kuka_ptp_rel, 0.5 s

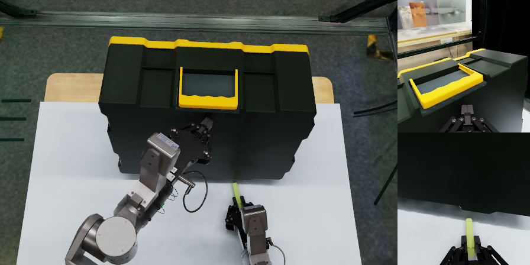R joints -30 11 -22 -94 2 0 -16, 343 -122 14, 87 14 -47, 16 -99 0, 11. L joints 11 9 30 -120 0 22 -6, 429 -36 296, 80 -60 -11, -60 -80 0, 0. Camera 145 4 978, 36 -3 -93, -1 -100 3

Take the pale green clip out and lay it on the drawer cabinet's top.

R: PTP_REL {A1 -3.89, A2 1.01, A3 -0.33, A4 -4.85, A5 -0.71, A6 0.84, A7 -1.15}
R: GRIP(3.7)
L: GRIP(0.2)
